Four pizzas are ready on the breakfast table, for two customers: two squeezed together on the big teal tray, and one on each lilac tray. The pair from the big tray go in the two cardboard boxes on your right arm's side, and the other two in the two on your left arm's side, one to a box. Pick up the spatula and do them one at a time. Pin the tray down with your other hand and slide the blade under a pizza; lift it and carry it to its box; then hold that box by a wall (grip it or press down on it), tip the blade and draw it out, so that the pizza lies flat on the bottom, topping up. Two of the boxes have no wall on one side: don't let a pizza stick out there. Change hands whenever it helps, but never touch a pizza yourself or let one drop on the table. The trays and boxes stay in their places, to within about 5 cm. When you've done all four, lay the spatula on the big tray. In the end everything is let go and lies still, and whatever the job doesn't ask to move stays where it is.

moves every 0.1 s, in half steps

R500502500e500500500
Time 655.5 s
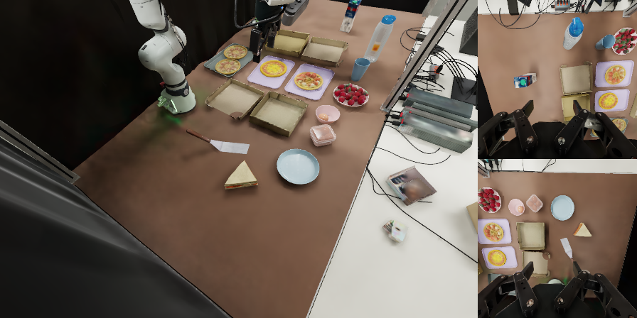C556 R511604415492600504447500415088e418550479 L662611629494600504443500418088e569552696

R500510500502496497500e496500502
R500524500506490495500e490498503
R500538500511484488500e485496504
R498552499514480483500e477496508
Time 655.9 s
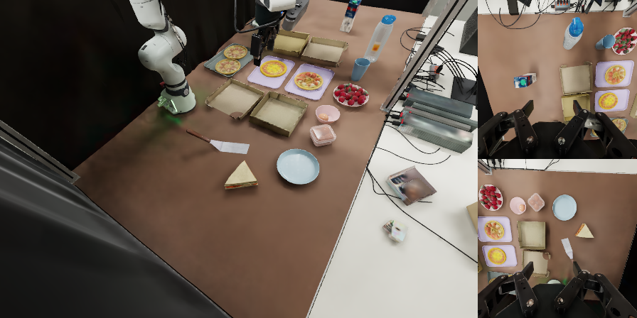C556 R511608415493600507450503413088e418550479 L662611629494600504443500418088e569552696

R493564500516476477500e469494512
R487572501517474473500e460492518
R479578505516472467500e450490526
R471582509515472462500e442490533
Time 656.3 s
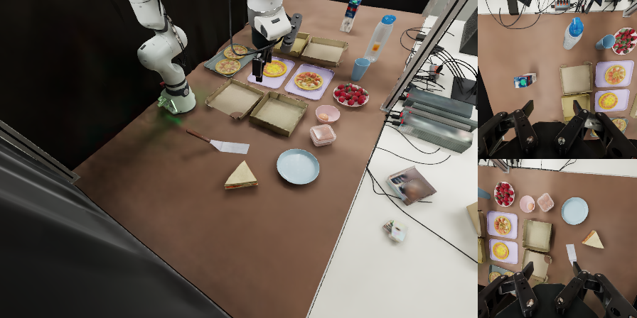C556 R512620413504599516463516408088e416550479 L662611629494600504443500418088e569552696

R463586510512474459500e438490539
R454590509507476456500e436490545
R445594508503480455500e435492550
R435598505498484454500e437492554
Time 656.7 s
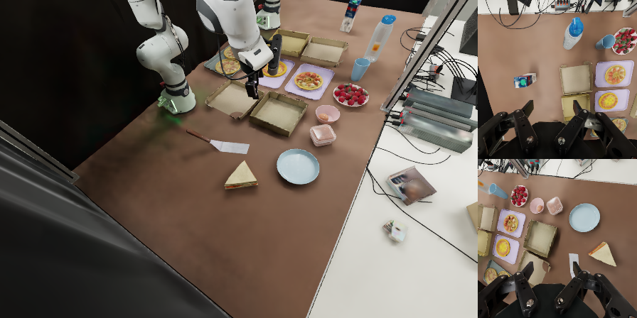C556 R507636411521595523479527406088e410549482 L662611629494600504443500418088e569552696

R424600503493488458500e439494557
R413600502486492461500e443496560
R403600502481496464500e445498564
R393600505478500469500e448500566
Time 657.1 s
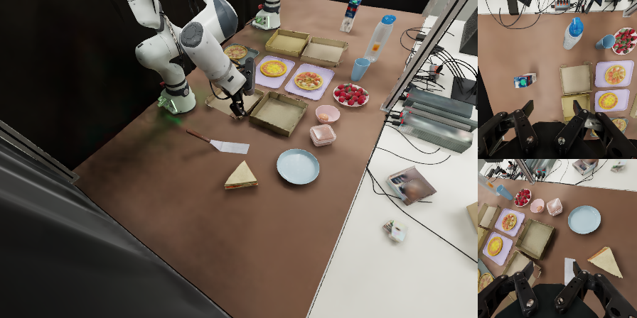C556 R495653408538590520488526404088e405548486 L662611629494600504443500417088e569552696

R383598510474502474500e450502567
R375596514472506480500e454504568
R371592519472506487500e458504569
R368584524473508493500e461506568
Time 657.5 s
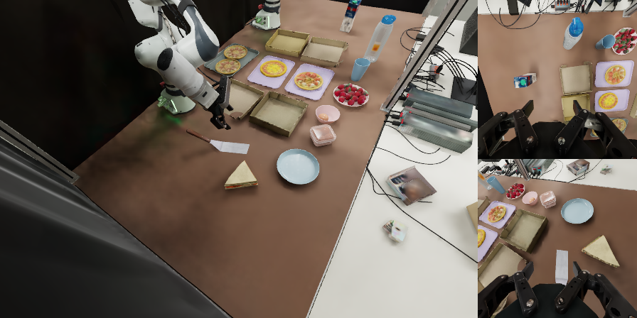C556 R477671408546588509488516402088e401548491 L662611629494600504443500417088e569552696

R371576529472508497500e467508567
R381566533476508500500e469508564
R392554534479506502500e473508562
R411540532480504503500e477508557
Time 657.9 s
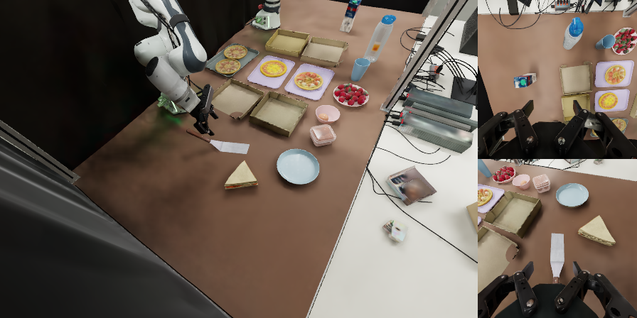C556 R459684411545589499484507401088e399549496 L662611629494600504443500417088e569552696

R430526526483504503500e480508552
R454510519487502501500e482508546
R476498513488502499500e484506540
R491488506491500499500
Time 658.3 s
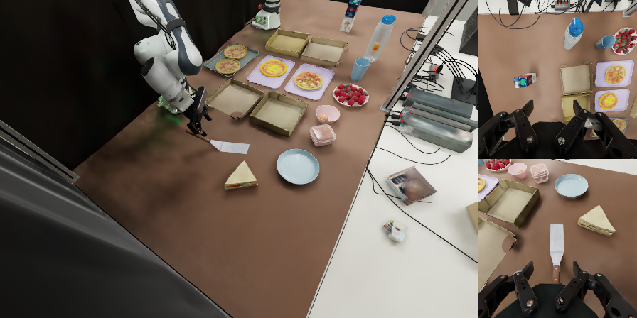C556 R451688414543590495483503402088e398549498 L662611629494600504443500417088e569552696

R499486502492500497500
R499484502492500497500
R499486502492500497500
R499486502492500497500
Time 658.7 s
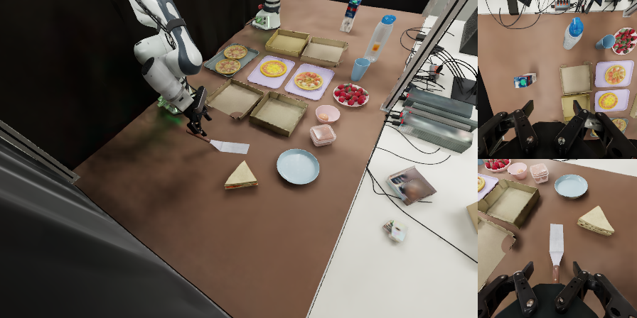C556 R451688414543590494483502402088e397549499 L662611629494600504443500417088e569552696

R499486502495500497500
R498490503
R499494502
hold
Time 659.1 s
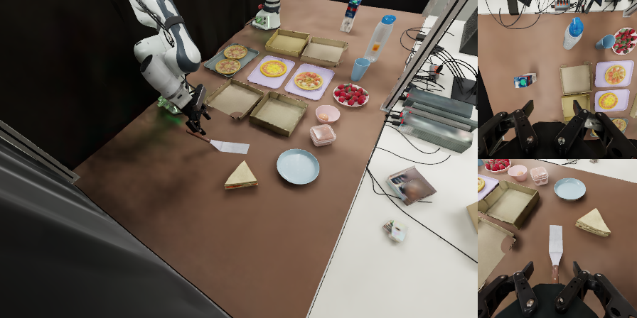C556 R451686414544589492483499402088e396550502 L662611629494600504443500417088e569552696

hold
hold
hold
hold
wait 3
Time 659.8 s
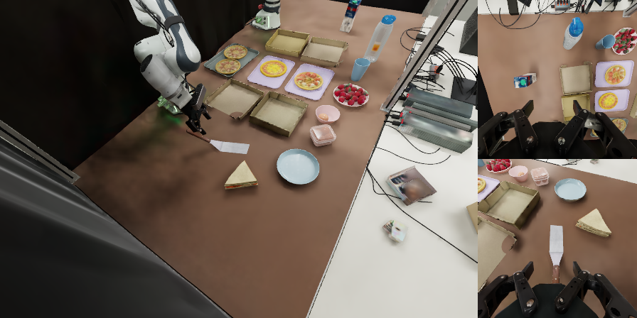C556 R451686415544589492483500401088e396550503 L662611629494600504443500417088e569552696

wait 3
R497508498500500500494
R491512499500500500494
R477530501500500503480
R463546500500500503485
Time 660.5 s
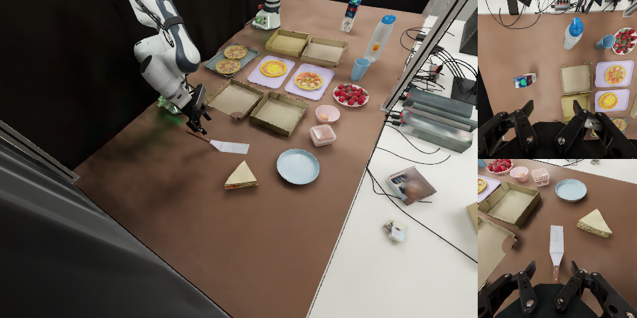C556 R450687415545589492483500401074e396550501 L662611629494600504443500417088e569552696

R447562502500500503474
R439570503499500504487
R450560504501500506488
R457554506501500506500
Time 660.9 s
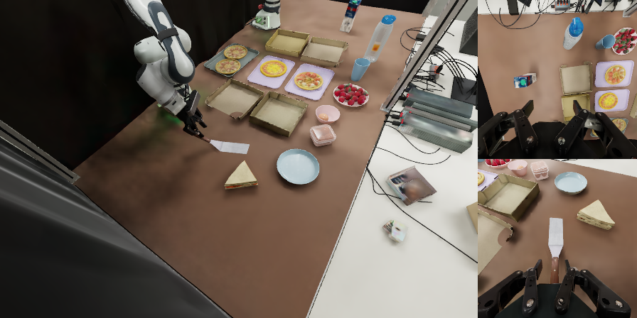C556 R444694415546588492483500401054e398549494 L662611629494600504443500417088e569552696

R466544503501500506500
R471536499
R475532497
R476528495498500506495
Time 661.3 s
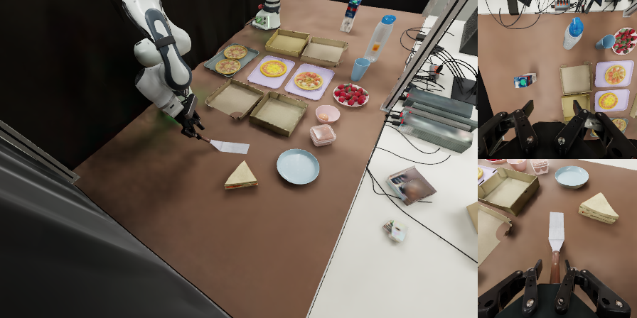C556 R440699417546588492483500401054e399548489 L662611629494600504443500417088e569552696

R478526497500500507495
R480526498501500506495
R480524498
R482522497
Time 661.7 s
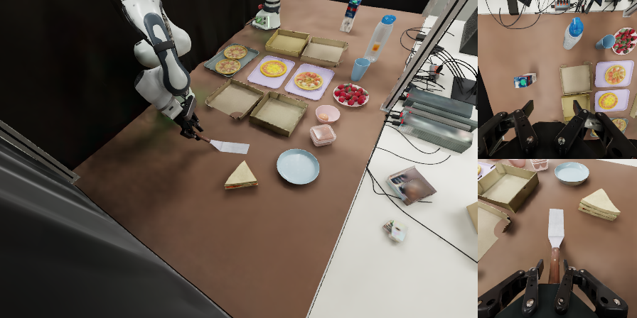C556 R438702417545589492483500401048e401548486 L662611629494600504443500417088e569552696

R485518497
R487516498
R490514497
R492512497
